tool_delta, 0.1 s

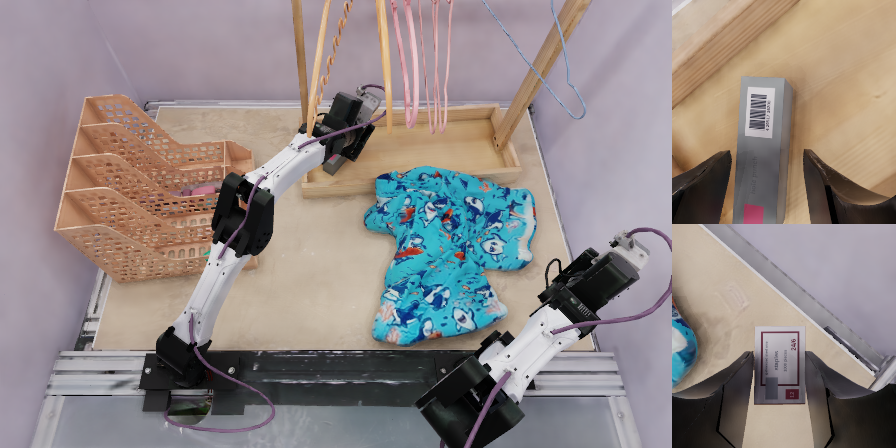R 508 829 315, 63 56 54, 65 0 -76, 36. L 30 878 722, 27 66 70, 84 19 -50, 53. Camera 953, 0 88 48, 100 0 0

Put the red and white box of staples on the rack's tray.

R518496496502506500464 L478505513497495499503
